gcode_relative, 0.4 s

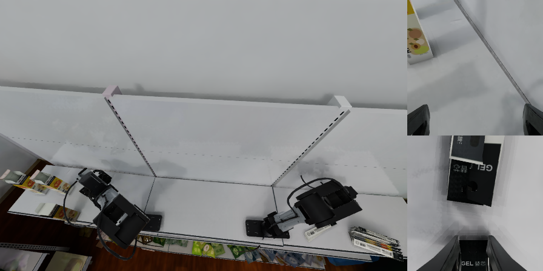R 107 -581 15, 6 -20 -98, -96 -27 0, 24. L 159 581 108, 42 76 -49, 88 -47 2, 77. Camera -121 -12 882, 62 3 -78, 5 -100 0

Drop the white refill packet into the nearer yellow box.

T1 G91 G1 X0.4 Y-0.3 Z3.1 A-0.3 B0.0 C0.0 S19.7
T2 G91 G1 X0.0 Y0.0 Z0.0 A0.0 B0.0 C0.0 S78.4
